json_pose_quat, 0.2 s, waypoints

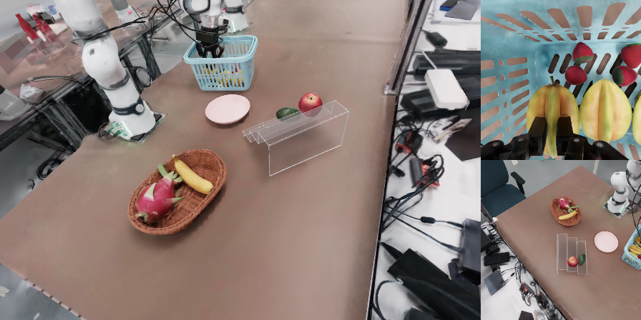R 172 394 103, -18 -14 -97, 96 18 -21, 10. Camera 880 -591 706, -38 57 -73, 90 41 -15
{"arm": {"position": [0.172, 0.394, 0.103], "rotation": [0.028, -0.630, -0.768, 0.111], "gripper": 0.010}}

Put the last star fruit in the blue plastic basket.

{"arm": {"position": [0.170, 0.393, 0.091], "rotation": [0.026, -0.630, -0.769, 0.111], "gripper": 0.000}}
